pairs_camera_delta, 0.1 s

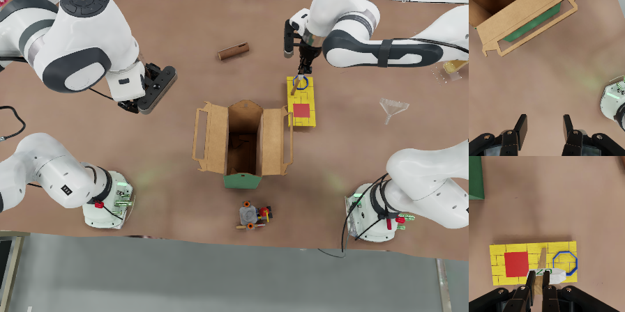R 247 -317 1006, 0 27 96, 4 -96 27, 13. L -237 -152 767, -1 26 97, -52 82 -23, 48. Camera 1114, 1 -26 -96

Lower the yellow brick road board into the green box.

R: position x=+0 y=-23 z=-80 rotation rx=-0.2 ry=-0.3 rz=+0.3 grip=-13 | L: position x=+0 y=+0 z=+0 grip=+1
